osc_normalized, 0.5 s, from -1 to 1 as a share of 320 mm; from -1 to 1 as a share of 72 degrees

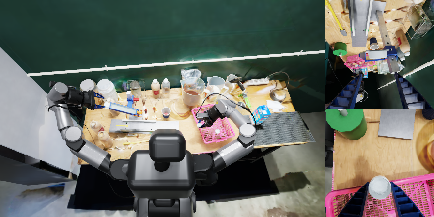R 376 -290 149, -6 44 -90, 100 9 -2, 37. L 436 379 402, 26 -63 -73, 96 23 15, 59. Camera -181 -18 1344, 51 1 -86, -1 -100 -2

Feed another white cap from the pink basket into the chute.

[-0.098, 0.793, 0.365, 0.572, 0.310, -0.061, 0.56, 0.000, 0.000, 0.000, 0.000, 0.000, 0.000, -0.17]
